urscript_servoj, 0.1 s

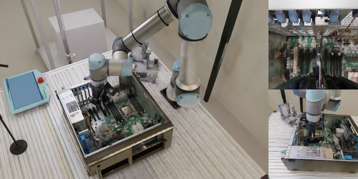R joints 61 -86 127 -134 -89 -118, 443 -96 86, 3 0 -100, -100 5 -3, 15. Camera 739 745 1147, -35 -59 -73, -86 51 0
servoj([1.0660, -1.5057, 2.2224, -2.3382, -1.5466, -2.0542])
rq_move(213)

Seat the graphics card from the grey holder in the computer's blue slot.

servoj([1.0659, -1.5009, 2.2265, -2.3460, -1.5463, -2.0542])
rq_move(254)
